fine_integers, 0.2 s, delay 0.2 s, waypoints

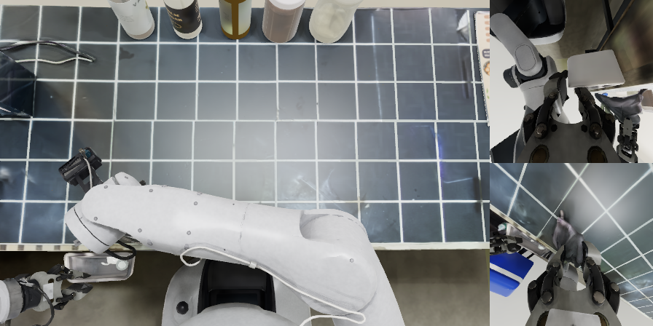R 325 229 96, 11 19 -97, 68 -73 -7, 27. L 140 358 -14, 7 -58 -81, 100 4 5, 10. Camera 301 2 857, 13 -2 -99, 0 -100 2
32507,22948,9576,-27873,-10791,-2613,2731,13952,35778,-1437,18247,18677,-5244,1020

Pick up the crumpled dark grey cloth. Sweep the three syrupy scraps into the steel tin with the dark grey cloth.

37520,18964,8076,-28053,-10418,-2661,0,13989,35792,-1410,18240,18702,-5262,0
